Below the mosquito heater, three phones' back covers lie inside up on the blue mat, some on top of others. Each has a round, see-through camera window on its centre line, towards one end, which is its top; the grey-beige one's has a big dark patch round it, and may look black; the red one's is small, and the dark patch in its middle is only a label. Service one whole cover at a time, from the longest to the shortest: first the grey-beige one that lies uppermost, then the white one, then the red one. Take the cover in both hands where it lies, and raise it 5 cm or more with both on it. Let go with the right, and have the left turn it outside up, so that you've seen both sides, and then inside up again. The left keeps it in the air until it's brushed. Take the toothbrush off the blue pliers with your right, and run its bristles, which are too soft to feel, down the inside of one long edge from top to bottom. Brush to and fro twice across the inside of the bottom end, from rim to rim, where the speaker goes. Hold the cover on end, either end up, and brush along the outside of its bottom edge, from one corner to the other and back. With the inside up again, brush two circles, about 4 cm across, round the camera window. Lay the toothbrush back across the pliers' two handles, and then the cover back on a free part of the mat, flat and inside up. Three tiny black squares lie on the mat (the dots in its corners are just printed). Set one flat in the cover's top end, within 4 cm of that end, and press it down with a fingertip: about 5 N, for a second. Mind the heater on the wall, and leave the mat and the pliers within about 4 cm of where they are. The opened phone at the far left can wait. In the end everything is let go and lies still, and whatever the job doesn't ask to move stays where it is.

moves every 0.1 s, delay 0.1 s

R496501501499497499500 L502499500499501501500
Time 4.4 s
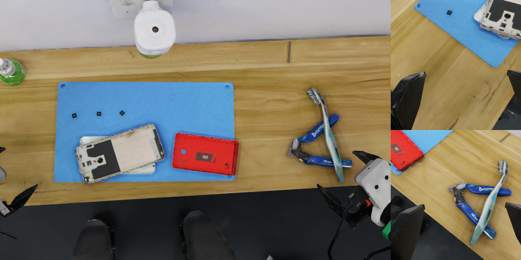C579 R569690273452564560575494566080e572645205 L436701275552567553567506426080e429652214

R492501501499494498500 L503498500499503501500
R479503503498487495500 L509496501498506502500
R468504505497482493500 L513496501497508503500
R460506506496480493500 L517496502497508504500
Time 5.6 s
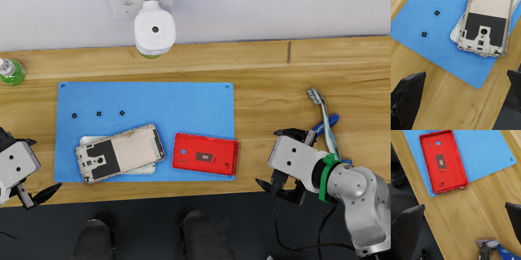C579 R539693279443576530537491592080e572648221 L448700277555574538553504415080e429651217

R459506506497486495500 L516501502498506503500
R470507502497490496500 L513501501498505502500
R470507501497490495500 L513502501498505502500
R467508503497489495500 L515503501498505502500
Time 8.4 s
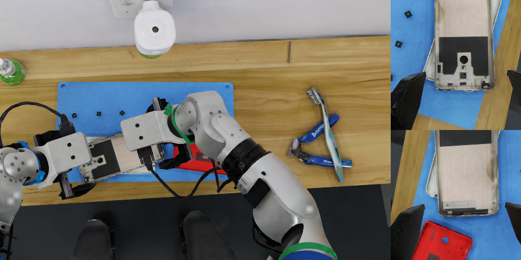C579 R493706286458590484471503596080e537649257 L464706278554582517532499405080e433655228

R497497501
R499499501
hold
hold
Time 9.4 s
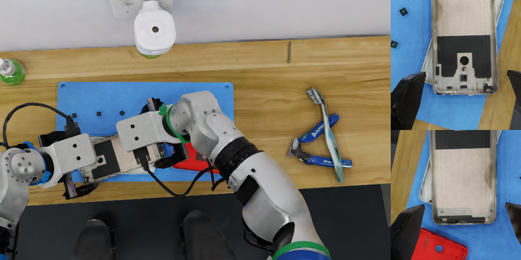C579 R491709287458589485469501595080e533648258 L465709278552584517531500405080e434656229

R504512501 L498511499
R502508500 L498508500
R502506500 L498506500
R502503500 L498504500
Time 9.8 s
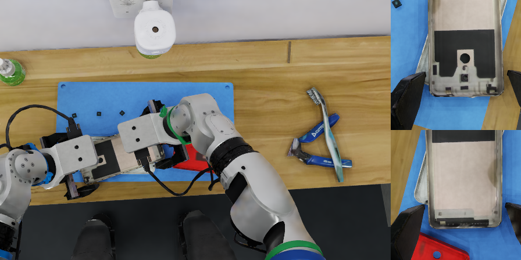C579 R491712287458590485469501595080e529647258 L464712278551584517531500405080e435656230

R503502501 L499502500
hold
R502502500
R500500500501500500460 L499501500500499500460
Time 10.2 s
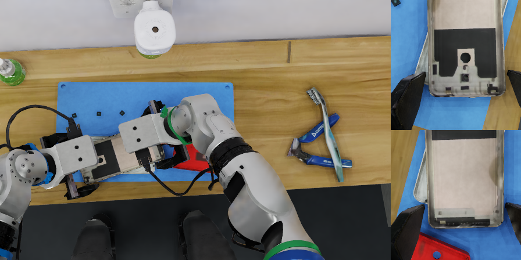C579 R491713287458590485469502595080e528647258 L464712278551584517531500405080e435656230

R500500500501500500460 L499501500500499500460
R499501499500500500460 L499501499500499500460
R500501499500500500460 L499501499499499500460
R502501500500500500460 L499501499500499500460
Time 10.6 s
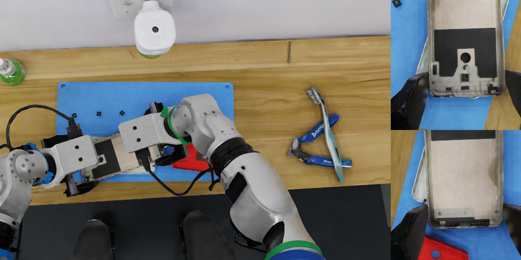C579 R491713287458590486469501595071e529647258 L464712279551584517531501405071e435656230

R499490499 L499491499
R500481499 L499481499
R498463499 L499463500
R498450499 L498451500
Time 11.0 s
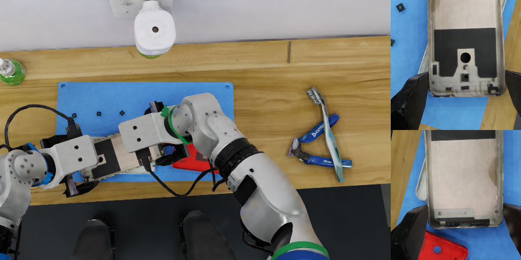C579 R491709287458590486469500595071e533648258 L464709278551584518531501405071e434656229

R498460499 L498460500
R498475498 L499475499
R499489500 L499489501
R499493501 L499494502
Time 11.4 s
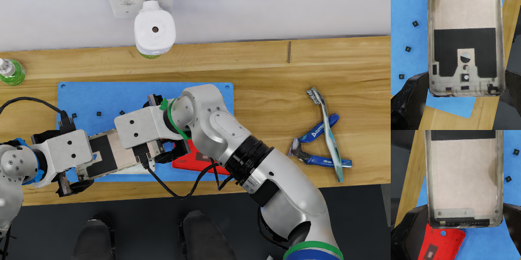C579 R491698287459590486469501595071e539647258 L464698278551584517531501405071e431653228

R500496502 L499496502
R499496502 L499497502
R499496502 L498497502
R500496502 L499497502
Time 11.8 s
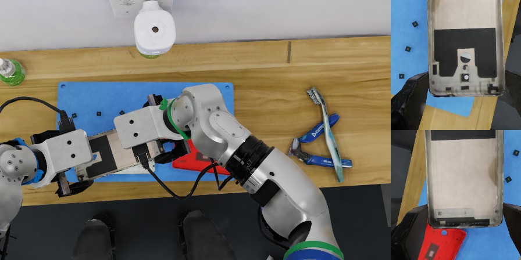C579 R491697286459590485469501595071e539647258 L464697278551584517531500405071e431652228

R500497502 L499498502
hold
hold
hold
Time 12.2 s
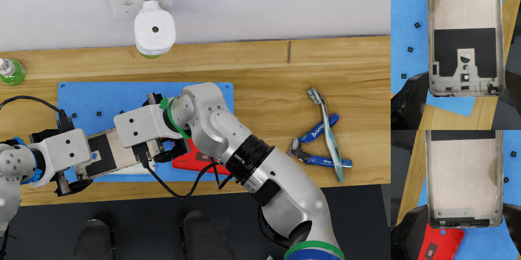C579 R491697287458590486468500595071e539647259 L464696278551584517531501405071e430652228

hold
R500500500500500500514
R500500500500500500511
R500500500500500500509
hold
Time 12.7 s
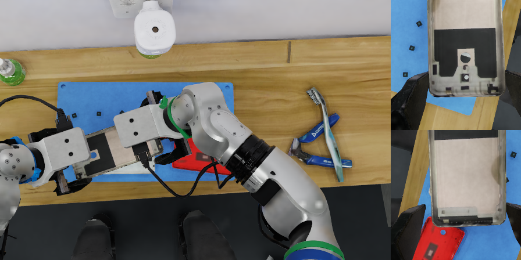C579 R491697287458590485468501595079e539647259 L464696279551584518532501405071e430652228

hold
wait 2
R507496502
R513491504
R520485506500501501500
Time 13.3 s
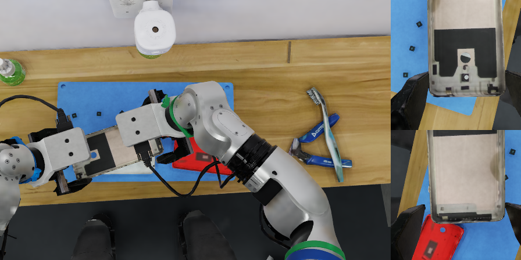C579 R493696288459590486469500595079e541646259 L464696279551584518532501405071e430652228

R524482507500503502500 L499499500501501501490
R528485505500510504460 L495496500507501504490
R529491501501516506460 L490493501513501506490
R531494499502521508473 L487488503519500508490
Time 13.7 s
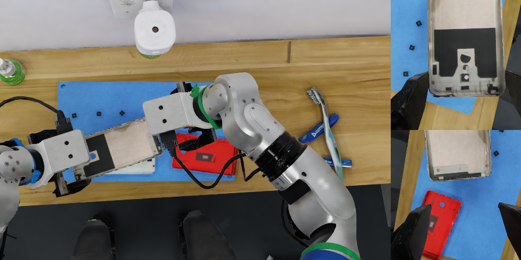C579 R503691291457590491477499597057e549645257 L463696278549585520531504405071e430652226

R532493501503522509492e535504476 L486485507522500510490
R534493502504522509500e532502474 L488483507523501510490
R535495501504521508500 L489482508524501511490
R521496500502514506500 L493487506517501507490
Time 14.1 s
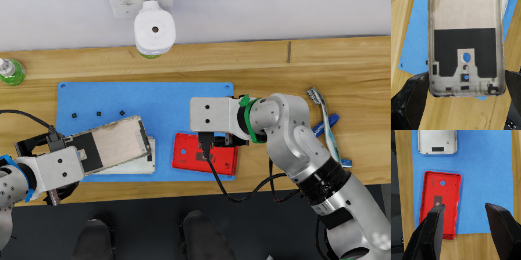C579 R517691290450586506504495600040e561647248 L458693278540583539529529409071e428650219

R524496501503514506500 L494486506516501507490
R531499501503517506500 L493486505518500508490
R527500499502514505500 L495489503515500507490
R526498501503515506500 L496487504516500508490
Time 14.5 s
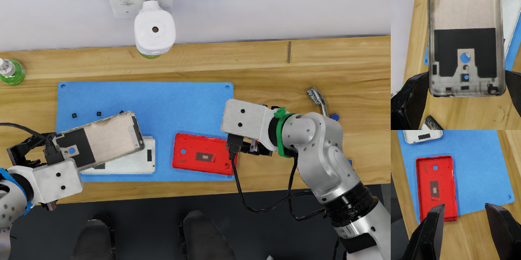C579 R526691290447583518523494597040e567648240 L456689279534577554525548416071e427648213

R532500500503517506500 L496485504518501508490
R529501499502514504500 L497489502514501507490
R529500501504515505500 L499487503516501507490
R534502499504517505500 L499485503518500508490
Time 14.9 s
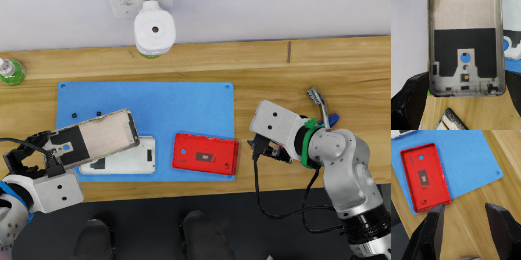C579 R536691290447579530540492591040e570649232 L454685280528569567520564426071e427647208

R530504498502515504500 L500489500514500506490
R531503500503516504500 L502488500515501507490
R536505498503518505500 L502487500518501508490
R529506496501515505500 L502490499514501507490
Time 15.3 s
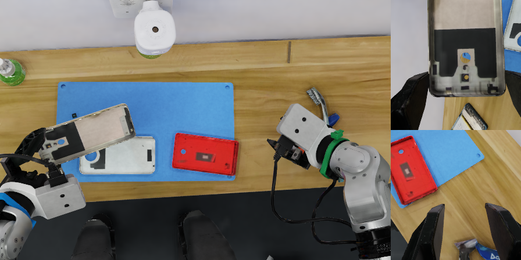C579 R546693290450575543557492582040e571649226 L454682281522557579514578439071e428647205

R529506498502516505500 L504489500515501507490
R533509497502519506500 L505486499517501508490
R539513494502522507500 L505485498521501510490
R540513495503523506500 L506484498522501510490
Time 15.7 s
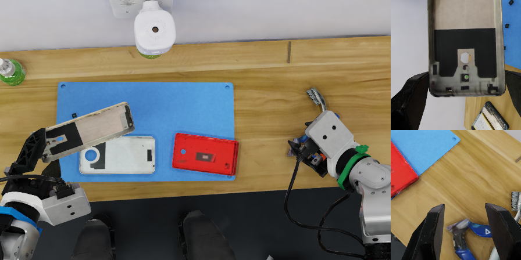C579 R556695289455571554573494568040e570651220 L454677282518542589506590456071e430648201

R538514495503523506500 L506485498522501511490
R536516494503524506500 L507486497521501511490
R531516494502522506500 L508486496521501511490
R526516493501519505500 L508487495521500511490
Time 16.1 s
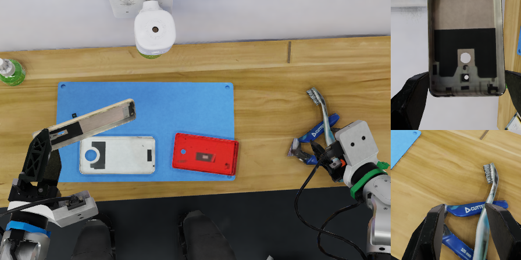C579 R568700289467565568589498545040e568654217 L456671283515518597494598483071e434650199

R520513494501515504500 L509487495521500511490
R515511494501512503500 L510487495521501511490
R510507496500508502500 L511487494520501511490
R506505496500505501500 L512487494521501511490
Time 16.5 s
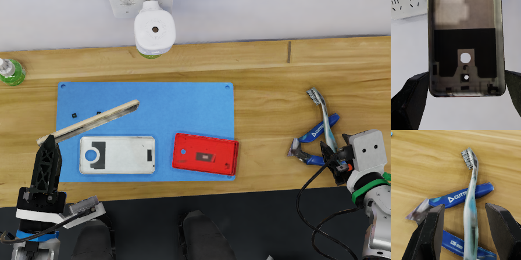C579 R573704289476562574596501530040e565656217 L458666282514494599482598508071e438653198

R504503496 L513488494521501511490
R502503495 L513489493521501511490
R502503495 L513489492520501511490
R502503495 L513489492520501511490
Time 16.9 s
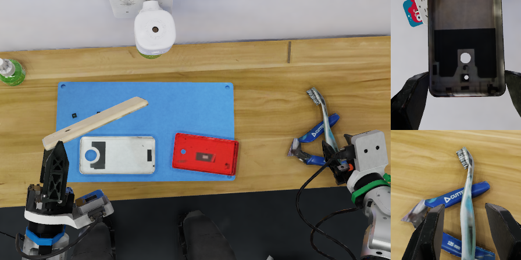C579 R574704289478562575596502527040e565656217 L461661282516471594470589533071e442657200

R502503495 L514490492521501511490
R501502495 L514491492521501511490
R501502496 L513492492521501511490
L512492491521501511490e504507517
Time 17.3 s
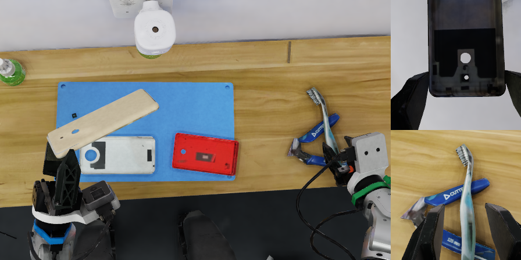C579 R574705288478562575596502526040e565656216 L465657281521449583460573555071e446661205

L512492491520501511490e502506518
L512494491518501509490
L508498492512501505490
L507499493511501505490
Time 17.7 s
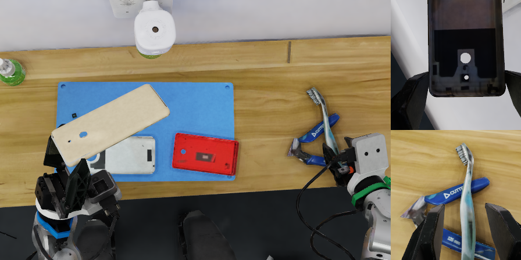C579 R574705288478562575596502526040e565656216 L468653279530433568452551571071e447663211

L506497493513500506490
L507497494513500506490
L506498494513500506490e502502514
L506498493514500507490e501502515
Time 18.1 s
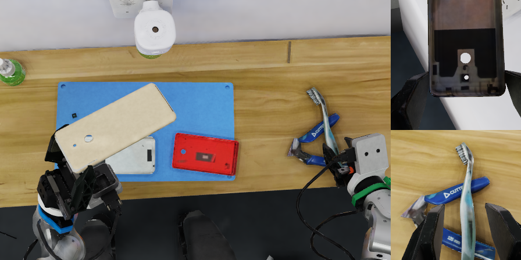C579 R574705288478562575596502526040e565656216 L469651278536425556450536579071e449664215

L506500494510500505490
L505502495505500502490
L503502497
L502501498
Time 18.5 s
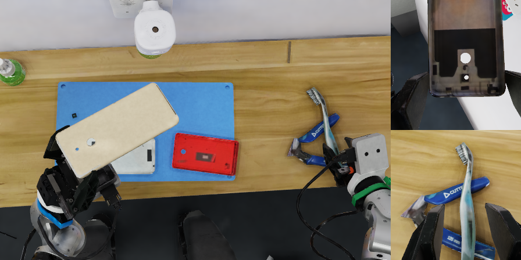C579 R574705288478562575596502526040e565656216 L470651277540422548448523582071e450665219

L502501498
L503501498
L503501498
L502501498
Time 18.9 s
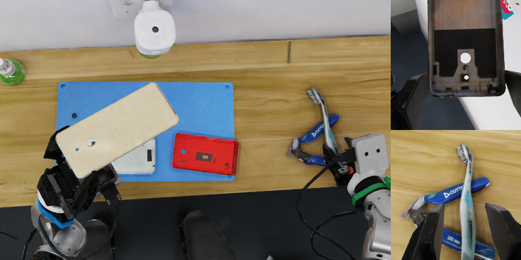C579 R574705288478562575596502526040e565656216 L471651276539421547447523582071e450665219

hold
hold
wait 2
L500500501497500499490
L499501501493500498490
